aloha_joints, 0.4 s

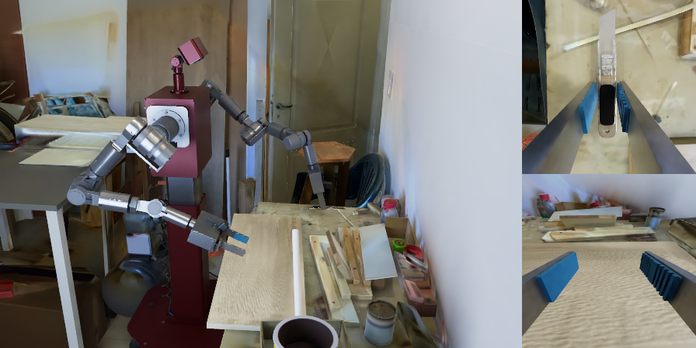R joints 47 -93 81 122 -34 -14 -153, 283 -390 113, 92 0 -39, 0 -100 0, 74. L joints -142 -110 147 -42 -21 78 -56, 548 99 52, 27 -2 -96, 4 -100 3, 23. Camera 477 -1713 842, -10 93 -34, 99 10 0
[-2.475, -1.924, 2.567, -0.729, -0.366, 1.360, -0.972, 0.31, 0.815, -1.619, 1.407, 2.136, -0.585, -0.246, -2.678, 1.00]

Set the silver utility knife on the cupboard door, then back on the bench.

[-2.486, -1.933, 2.559, -0.686, -0.368, 1.338, -0.964, 0.00, 0.815, -1.619, 1.407, 2.136, -0.585, -0.246, -2.678, 1.00]
